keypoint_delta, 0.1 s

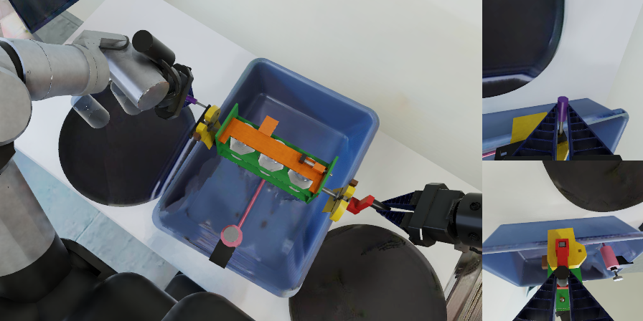R 290 704 99, -46 86 21, -51 -7 -86, 16. L -127 770 377, 16 94 30, 39 -34 86, 14. Camera 935, 0 96 27, 100 0 0

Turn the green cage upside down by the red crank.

R500500500492499486508501514 L505500497496504488506495512
